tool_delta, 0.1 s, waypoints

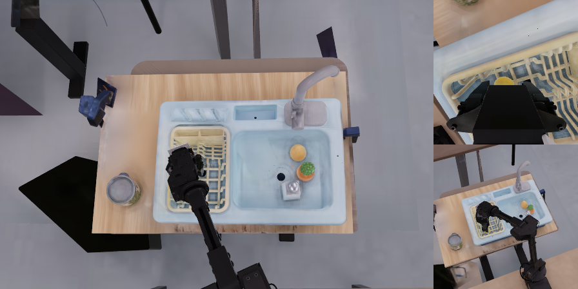R -136 892 139, -3 99 -10, 37 11 92, 44. Camera 959, -9 97 24, 100 9 0

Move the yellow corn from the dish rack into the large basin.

R499497506502499501456
